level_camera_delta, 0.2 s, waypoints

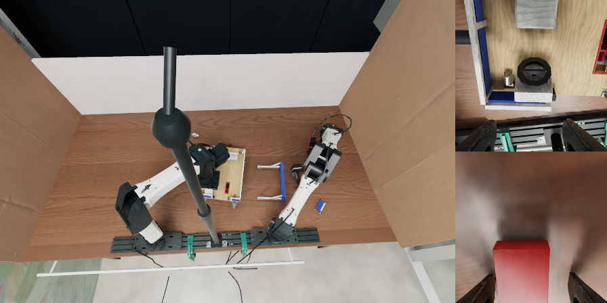R 460 995 521, 1 99 -16, 99 -3 -12, 54. L -79 827 330, 0 100 -1, 99 0 -11, 50. Camera 1010, 0 86 52, 100 0 0

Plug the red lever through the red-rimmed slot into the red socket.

R495501504503501503501 L501496500500501500501
